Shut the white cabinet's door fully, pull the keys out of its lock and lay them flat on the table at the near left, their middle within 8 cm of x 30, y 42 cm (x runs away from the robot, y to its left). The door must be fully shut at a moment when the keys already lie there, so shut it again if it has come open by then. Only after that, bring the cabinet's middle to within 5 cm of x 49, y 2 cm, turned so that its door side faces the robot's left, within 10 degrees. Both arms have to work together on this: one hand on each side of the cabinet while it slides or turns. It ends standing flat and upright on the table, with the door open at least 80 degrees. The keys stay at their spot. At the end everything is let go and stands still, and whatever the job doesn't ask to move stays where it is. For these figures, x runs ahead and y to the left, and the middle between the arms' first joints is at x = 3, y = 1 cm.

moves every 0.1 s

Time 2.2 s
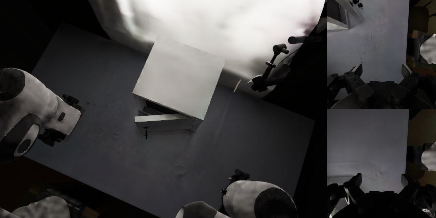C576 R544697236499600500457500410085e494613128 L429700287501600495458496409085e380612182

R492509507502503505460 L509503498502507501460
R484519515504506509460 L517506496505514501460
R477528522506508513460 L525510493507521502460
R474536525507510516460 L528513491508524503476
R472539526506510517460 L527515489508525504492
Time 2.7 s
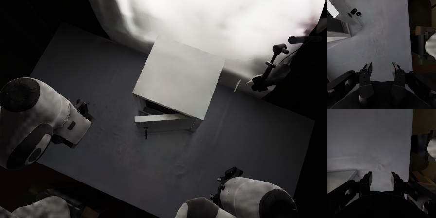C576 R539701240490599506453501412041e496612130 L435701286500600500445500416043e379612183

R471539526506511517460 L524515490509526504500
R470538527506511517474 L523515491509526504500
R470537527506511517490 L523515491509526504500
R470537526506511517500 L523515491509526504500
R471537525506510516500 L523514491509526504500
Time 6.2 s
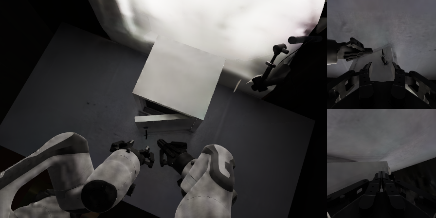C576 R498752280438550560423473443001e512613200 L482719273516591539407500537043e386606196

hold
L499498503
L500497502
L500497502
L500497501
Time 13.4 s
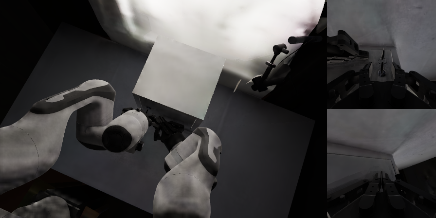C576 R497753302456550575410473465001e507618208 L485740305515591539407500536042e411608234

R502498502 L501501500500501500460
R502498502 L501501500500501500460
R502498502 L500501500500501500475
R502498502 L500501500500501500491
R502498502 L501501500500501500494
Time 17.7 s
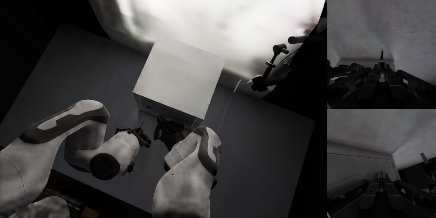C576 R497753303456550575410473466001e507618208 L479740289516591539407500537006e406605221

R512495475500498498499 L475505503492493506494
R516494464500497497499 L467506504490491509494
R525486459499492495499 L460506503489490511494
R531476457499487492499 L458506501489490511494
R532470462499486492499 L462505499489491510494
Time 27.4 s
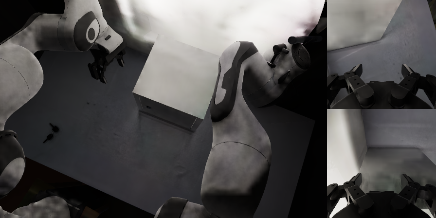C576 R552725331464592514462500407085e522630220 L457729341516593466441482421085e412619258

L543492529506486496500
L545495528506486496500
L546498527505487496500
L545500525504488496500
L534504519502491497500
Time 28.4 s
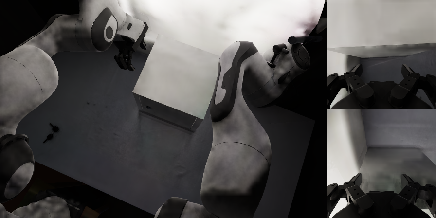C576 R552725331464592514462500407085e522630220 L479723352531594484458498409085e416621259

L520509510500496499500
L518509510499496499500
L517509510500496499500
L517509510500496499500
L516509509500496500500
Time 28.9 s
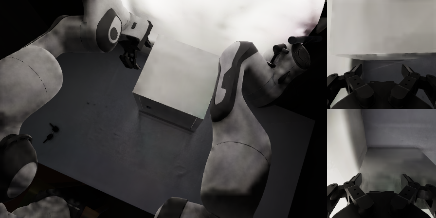C576 R552725331464592514462500407085e522630220 L483723353533593486460501408085e417622259

L514509507499497500500
L511509506498497500500
L509509506498498500500
L508509506
L508509506
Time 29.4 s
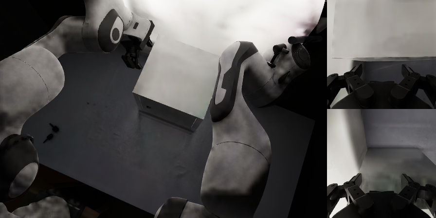C576 R552725331464592514462500407085e522630220 L485723354534593487461501408085e417622260

L507509506
L507509505
L505507503
L503503501
L501500500
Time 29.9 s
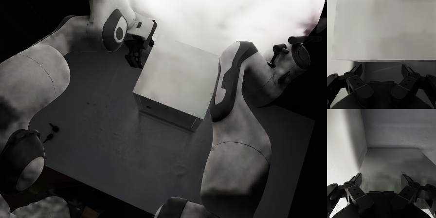C576 R552725331464592514462500407085e522630220 L487727355534593486463500407085e419625262

L499497499
L498496498
L498497497
L498498497
L497498497
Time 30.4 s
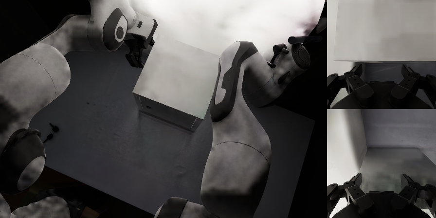C576 R552725331464592514462500407085e522630220 L487726356534593486462500407085e419625262

L497498498
L498498498
L498498498
L498498498
L497499498
L497500498
L497501498
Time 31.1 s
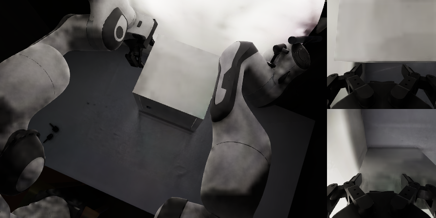C576 R552725331464592514462500407085e522630220 L487725355534593486462500407085e419624262

L498502499
L498501499
hold
hold
hold
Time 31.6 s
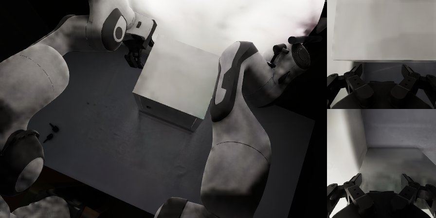C576 R552725331464592514462500407085e522630220 L486726355534593485462499407085e418624262

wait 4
R498500502 L503501500
R496500503 L506501499
R493500504 L509500498
R491500506 L512500496
R488499503500502500500 L515499495
R487498499500504500500 L517498495501502500500
R485498492500507500500 L517498495501506500500
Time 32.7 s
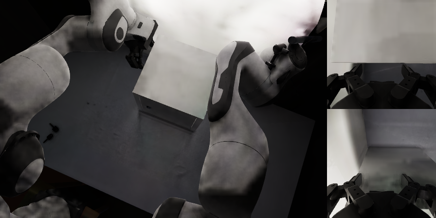C576 R551726332465592515462501407085e521630220 L487725354534593485463499407085e419624262

R484497484499510501500 L518498494501509500500
R480496474499514502500 L519498493501514500500
R477495465499517503500 L521498492501519500500
R473494457499520504500 L524498491500523500500
R469493451499522505500 L526499490499525500500
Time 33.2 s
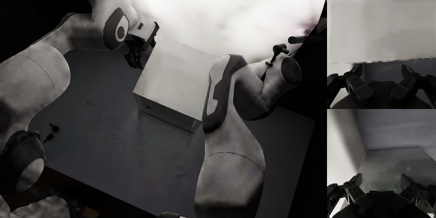C576 R551727325471593521448503414085e518623213 L488725353532593483452501412085e419625262

R464492448499523505500 L528500489499526500500
R460491448500523506500 L529502489499526500500
R456489450500523506500 L529502489499527500500
R454488452500523506500 L529503488498527500500
R452486455501523506500 L529503487498527500500
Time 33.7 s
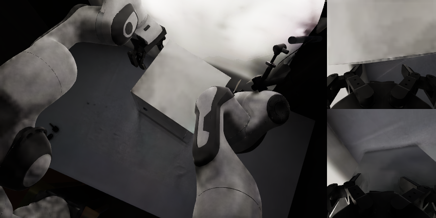C576 R547729308478593528428503431085e515613198 L492724351526593476431501428085e421628265

R451484458501522506500 L530504486498527500500
R451483460501522506500 L530504484498527500500
R451482462502522505500 L531504483498527501500
R451481465502522505500 L531504481498527501500
R451481468503522504500 L531504479498527501500
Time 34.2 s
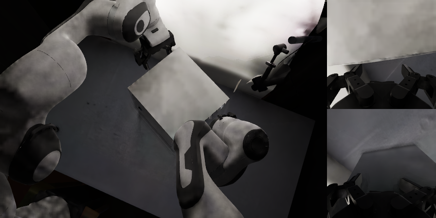C576 R538730292485593532412502453085e514607182 L497724348518594471414501449085e424632268

R451480471503522504500 L531504477498526500500
R452480474503522504500 L530504475497526500500
R454479478504521504500 L529504474497525500500
R458479481504521503500 L528504472496525501500
R500500500500500500500 L500500500500500500500
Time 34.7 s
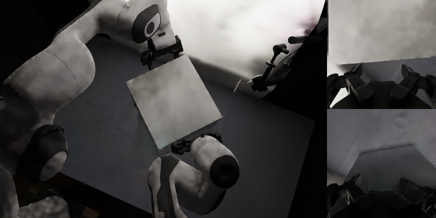C576 R527729281491593535404501474085e514605170 L501724346514594469407502463085e427634268

R500500500500500500500 L500500500500500500500
R508500507 L497501503500496500500
R506500507 L497501503
R501500508
R498500508
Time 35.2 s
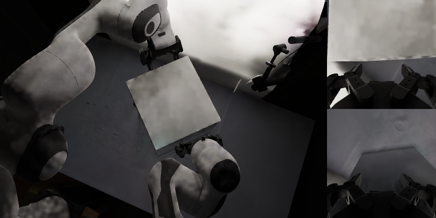C576 R527729279492593535404502473085e514604168 L501724346513594469407501464085e427634269

R497500509
R497500509
R497500509
R497500509
R498499508
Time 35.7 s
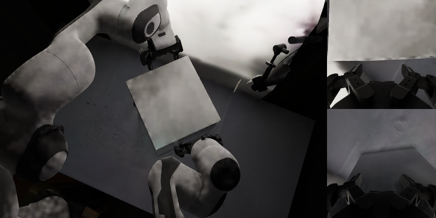C576 R527730279491593534404501473085e514604169 L501724346514594469407502463085e427634269

R498498508
R499497507
R499496507
R499496507
R499496507
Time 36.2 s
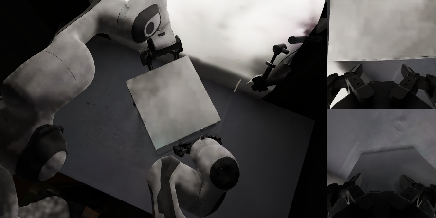C576 R527730279491594534404501473085e514604169 L501724346514594469407502463085e427634269

R506492513502497501500 L504502498499499500500
R513489519502494502500 L507504496498497500500
R521485527503490502500 L511506494498496501500
R529482533504488502500 L514508493497495501500
R522484531504493501500 L514507491498498501500
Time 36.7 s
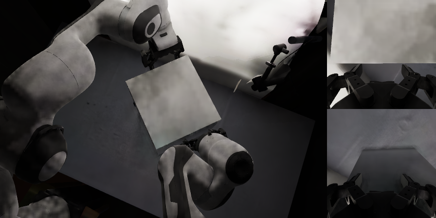C576 R531728283484593534408498461085e515605171 L503724345515594469409501458085e427634269

R512486526503499500500 L515506487498501500500
R500489516503505500500 L516506485498505500500
R494489510503509499500 L516506483498508500500
R488489504503512499500 L518506480498512500500
R483488499503515499500 L520506477498516500500
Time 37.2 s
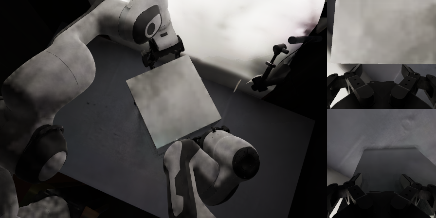C576 R532728284484593533408497462085e515605173 L503724345516594469409501458085e427634269

R478487494504517499500 L522506474497519501500
R475484490504517499500 L524505471497521502500
R474480487505517500500 L523505468496523502500
R475476487505517500500 L521505468496523503500
R476474488506517500500 L519505467496524503500
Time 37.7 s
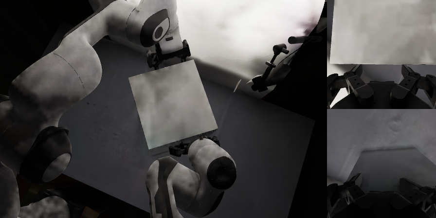C576 R524731278491594533402498481085e513604169 L508724343512594469404504473085e429636269

R476474489506517499500 L517504467495524503500
R477474491507517499500 L516504467495523504500
R478475492507516498500 L515504467495523504500
R480475494507516498500 L514504467495522504500
R482475495507516497500 L514504468496522504500
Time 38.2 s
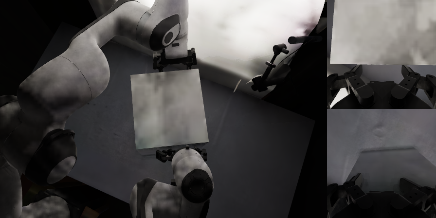C576 R515731271497594533400497499085e508604161 L512724338506594468400503491085e432637268

R483475497507515497500 L513503468496521504500
R485476498507515497500 L512503468496521504500
R487476499507514497500 L511503469495520504500
R489476500507513497500 L510503469495519504500
R491477501507513496500 L509503470495518505500
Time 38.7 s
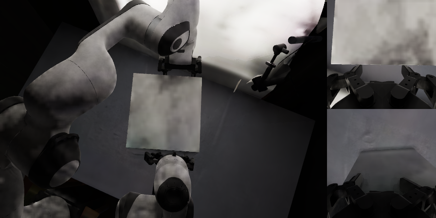C576 R506730266502595533401497515085e502605156 L515725333501595468400504508085e434638267

R493477502507512496500 L508503471496518505500
R495477503507511496500 L507503472496517505500
R497478503507511496500 L506503472496517505500
R499478503506511495500e469509474 L506503473496516505500
R499479504506510495500e466511474 L505503473496516505500
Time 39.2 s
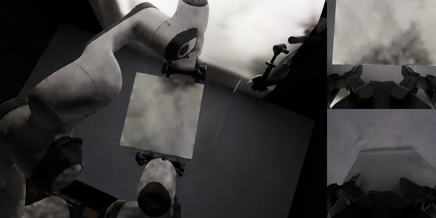C576 R500730264506594532404497526085e496606151 L518724329497595468402503520085e436638266

R500480504506510495500 L504503474496516505500
R500480504506510496500 L503503474496516505500
R501480505506511496500 L502503475496515505500
R501480506506511496500e466514477 L501503476496515505500
R502481506505511496500e463516477 L501503477496515505500
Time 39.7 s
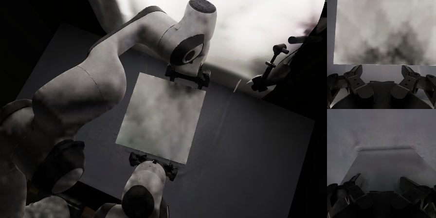C576 R495729262510594532406498535085e489608147 L520724325494595468405504530085e437638265

R503482506505511496500 L500504478497515506500
R509482507505509495500 L498504481497513506500
R510483507505509496500 L498504482497512506500
R510483507505509496500e467518481 L497504482497512506500
R511484507505508496500e464519481 L497504483497512506500
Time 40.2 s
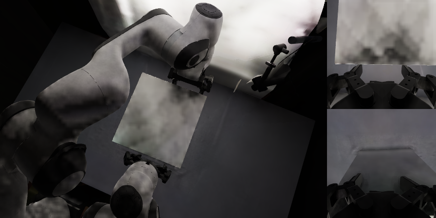C576 R491729262512594531409498541085e484610144 L522724322491595469407504536085e438638265

R512484507505509495500 L497504483497512506500
R514484506505509494500 L497504483498512506500
R516484506504508494500 L496504485498511506500
R518485506505507494500e469520484 L495504487498510506500
R519486507505506495500e472518486 L494504489498508505500
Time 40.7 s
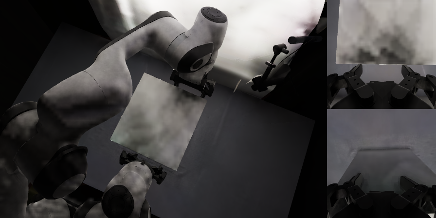C576 R487728261513594531411497546085e477613141 L523724319489594469409504542085e439638264

R521486507505505494500 L493504491498507505500
R523486507504504494500 L493504492498506505500
R523487507504504494500 L493504492498506506500
R523487507504504495500 L493504492498506506500
R523488507504504495500 L493504492498506506500
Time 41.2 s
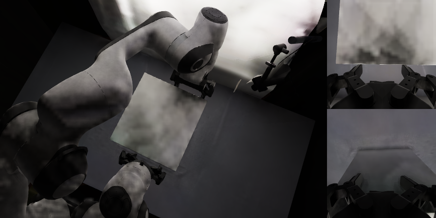C576 R487728261514594531412497547085e475615140 L523724319489594469410504543085e439638264

R523488507504504495500 L493504492498506506500
R525487511504504495500 L491504489498506506500
R527487514504504495500 L489504485498506506500
R528487518504504495500 L487504481498506505500
R530486522504504494500e468516507 L485503478498506505500
R530485525504504493500e462519509 L482502475497506504500
R532482528504504492500 L480500473496506503500
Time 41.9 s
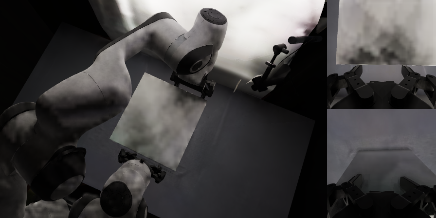C576 R487729262513595529412498547085e472616142 L523724319490595470410504543085e438637263

R500500500500500500500 L500500500500500500500
R500500500 L500500500500500500500
R500500499
R505501498
R511503498
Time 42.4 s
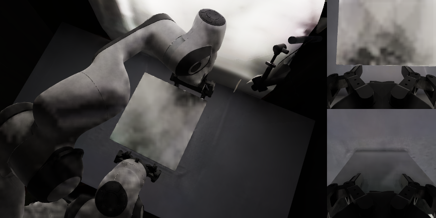C576 R483728262511595530411497545085e473616141 L523724319491595471410505543085e438636263

R513503497499503499500
R513504497499503499500e496502501
R513504497499503499500
R513504497499503499500
R512504497
R510503498
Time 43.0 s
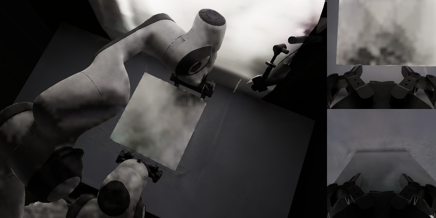C576 R485728262512595529411497546085e473615142 L523724319491595471410505543085e438636263

R508501499
R506500500
R505499500
R505499501
R505499501
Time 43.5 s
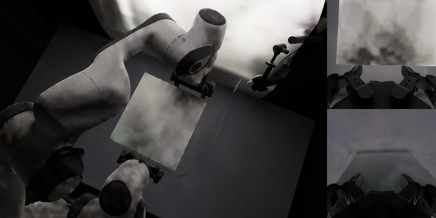C576 R485729261512595528412497547085e473615142 L523724319491595471410505543085e438636263

R505499501
R505499501
R505499501
R505499501
R513496496502500497500 L499502500499500502500
R521494491504500495500 L499503500498500504500
R528491488505499494500e483521467 L498504500497500506500
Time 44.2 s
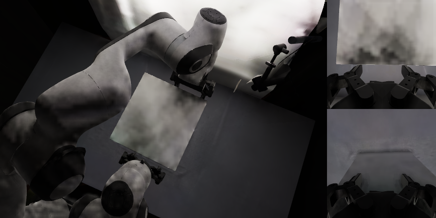C576 R487729261512595528412497547085e473615142 L523724319490595470410505543085e438637263

R531487486507498493500e480528458 L498505500497500507500
R527484487507498492500 L498506500498500507500
R521483490507498492500 L498506500499500506500
R514484496506498493500 L497505499500500505500
R510487501505498495500e483520480 L497505498501500504500
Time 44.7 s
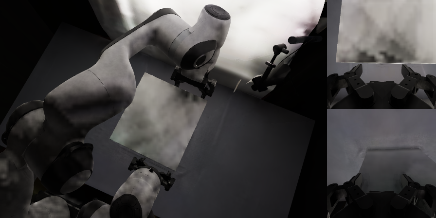C576 R495728257516594531412500547085e469620134 L523724319487593465410503543085e441642266

R507489505504498496500e483517488 L496505496502500504500
R506490507503498497500 L495505494502501503500
R507490509503498496500 L494505492502501503500
R508490511503499496500 L493505490502501503500
R509490513503499497500 L491505487502501503500
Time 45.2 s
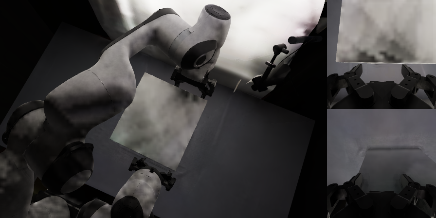C576 R495728257516593532411500546085e467622134 L523724319486593465410503543085e441643266

R510490515503500497500e483509506 L490505485502501503500
R512489517503500497500e482509509 L489504482502501503500
R513488520503501497500 L488504480501501503500
R514486521503501496500 L486503478
R515484523504501495500 L484502476500501503500
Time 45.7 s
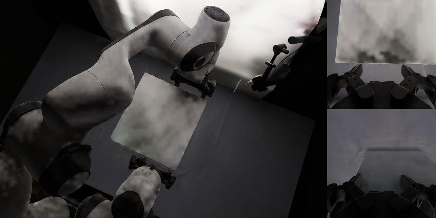C576 R495729258515594530411500545085e465622136 L523725319487594467410503543085e440641265

R516482526504500494500 L482501473499501502500
R516479528505500493500 L480499471498501502500
R515476529505500492500 L479498472496501501500
R514474529505500491500 L478496472494501500500
R512471529505500490500 L476494472493501500500
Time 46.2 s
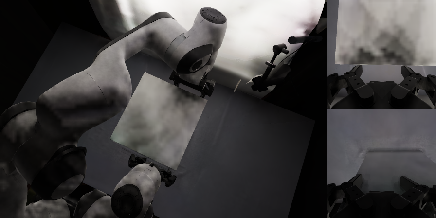C576 R495730258516595526411503545085e463623138 L523724320490595470409504542085e438638264

R510468529505500489500e472523501 L475492472492502499500
R509466530506500488500e470526498 L475490472491503498500
R507464530506500487500 L475488471491503498500
R506462530507499486500 L474486471491504498500
R505461531507499486500 L474485471492504498500
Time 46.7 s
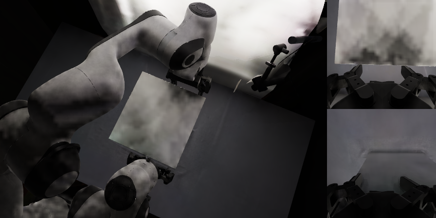C576 R494729259520595522411509545085e458626139 L521723321496594467409510540085e435636264

R506463530508499487500 L476486470492505499500
R509466529508500489500e477523496 L479488468493505500500
R510468528509500490500e480521497 L481490467494505501500
R511469527509500490500 L482491467494505501500
R512469527510500491500 L482492467494505502500
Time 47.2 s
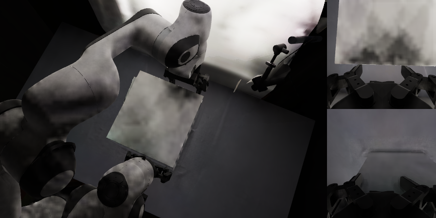C576 R493728259523595521411512544085e456628138 L520722321498594466409513540085e434635264

R512469527510500491500 L482491467494505502500
R512470527510500491500 L482491467494505502500
R512470527510500491500 L482491467494505502500
R512470527510500491500 L482491467494505502500
R512470527510500491500 L482491467494505502500
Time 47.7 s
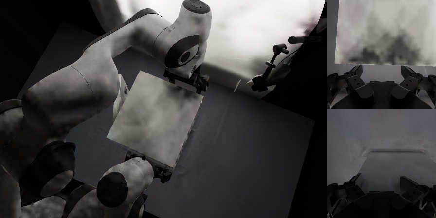C576 R493728259523595521411512544085e456629138 L520722321498594466409513540085e434635264

R512470527510500491500 L482491467494505502500
R512470527510500491500 L482491467494505502500
R512470527510500491500 L482492467494505502500
R512470527510500491500 L482492467494505502500
R512470527510500491500 L482491467494505502500
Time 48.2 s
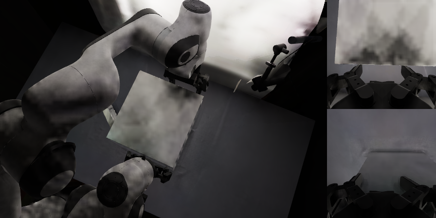C576 R493728259523595521411512544085e456629138 L520722322498594466409513540085e434635264

R512470527510500491500 L482492467494505502500
R512470527510500491500 L482492467494505502500
R512470527510500491500 L482492467494505502500
R512470527510500491500 L482492467494505502500
R512470527510500491500 L482492467494505502500
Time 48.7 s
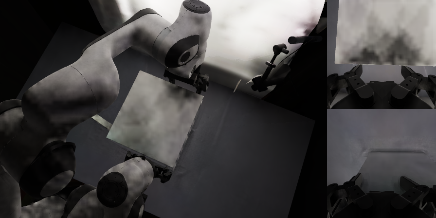C576 R493728259523595521411512544085e456629138 L520722322498594466409513540085e434635264

R512470527510500491500 L482492467494505502500
R512470527510500491500 L482492467494505502500
R512470527510500492500 L482492467494505502500
R512470527510500492500 L482492467494505502500
R512470527510500492500 L482492467494505502500
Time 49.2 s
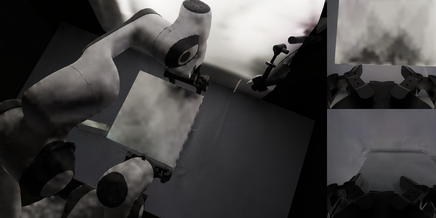C576 R493728260523595521411512544085e456629138 L520722322498594466409513540085e434635264

R512470527510500492500 L482492467494505502500
R512470527510500492500 L482492467494505502500
R512470527510500492500 L482492467494505502500
R512470527510500492500 L482492467494505502500
R512470527510500492500 L482492467494505502500
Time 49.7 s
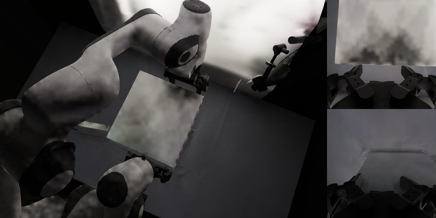C576 R493728259523595521411512544085e456629138 L520722321498594466409513540085e434635264

R513471527510500493500 L484493466494505503500
R514473526511500494500 L485495465495505504500
R515474524511500495500 L486496466495505505500
R515476523512500496500 L488498466496505506500
R516477521512500497500 L490499467496504507500
R516478519513500498500e492511493 L491500469497504508500
R514478517513500498500e493511490 L491501472497504509500
R512478516513499498500 L491501476497504510500
R509477512513499497500 L491501482497503510500
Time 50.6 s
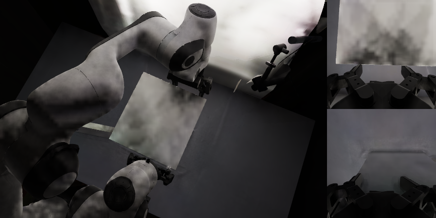C576 R495730258520595522411508546085e456629137 L522723320497594467409511541085e435635264

R506476507512499497500 L492500488497503510500
R503481498511499496500 L498500498498502510500
R501488488510499496500 L505500506500502510500
R499480485509498496500 L506484510507501507500
R498471483506498496500e499538445 L508468514514500503500
